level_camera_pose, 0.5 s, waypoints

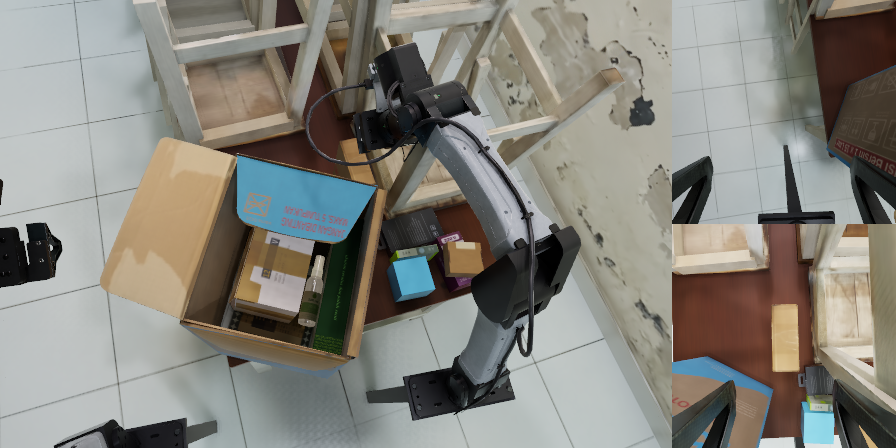R 147 666 468, -12 89 44, 96 0 26, 68. L -362 570 183, -6 89 44, 99 -2 17, 98. Camera 1062, 10 92 39, 99 -11 0
R537666367488589544596500526068 L409642296494589544599498517098

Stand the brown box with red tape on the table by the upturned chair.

R536666366488589545596500527068
